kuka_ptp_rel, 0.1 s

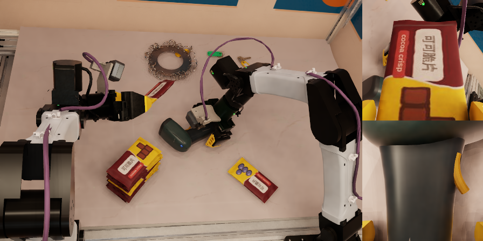R joints 28 124 87 -45 -26 -87, 346 -43 20, -11 45 -89, 90 42 10, 70. L joints -1 79 41 2 66 -13, 310 146 197, 31 -92 -24, -59 -38 71, 65. Camera -239 205 887, 58 -18 -80, -10 -98 14

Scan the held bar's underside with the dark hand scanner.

R: PTP_REL {A1 -0.41, A2 -1.02, A3 1.26, A4 -2.32, A5 -0.08, A6 -0.45}
R: GRIP(70.8)
L: PTP_REL {A1 -1.25, A2 1.70, A3 1.91, A4 -2.58, A5 -0.86, A6 5.52}
L: GRIP(23.9)
